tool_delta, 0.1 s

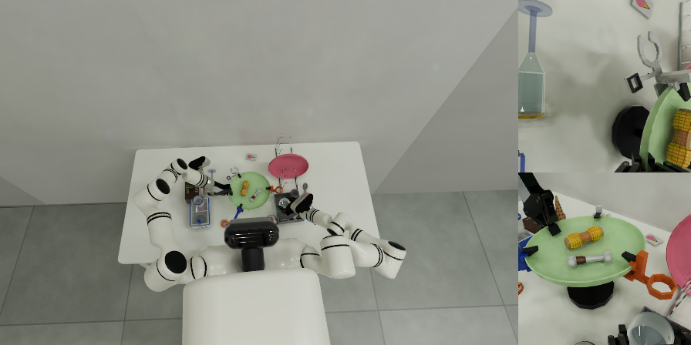R 102 1334 533, -54 65 54, 71 0 71, 49. L -150 1324 581, 55 84 5, 83 -55 8, 6. Camera 1438, -1 89 46, 100 1 0

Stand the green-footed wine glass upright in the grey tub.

R502499500500501500458 L500500500500500500494
